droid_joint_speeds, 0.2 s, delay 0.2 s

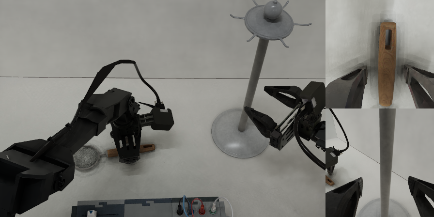R joints -8 33 21 -66 -62 32, 525 -194 170, 66 73 -17, 74 -67 1, 67. L joints -20 50 -19 -1 60 59, 487 115 14, -2 0 -100, -98 -18 2, 50. Camera 11 0 895, 56 3 -82, 2 -100 -2

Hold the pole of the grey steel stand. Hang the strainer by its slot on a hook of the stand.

[0.08, 0.06, -0.10, 0.06, 0.06, 0.01, 0.00, 0.00, 0.00, 0.00, 0.00, -0.01, 0.00, 0.25]
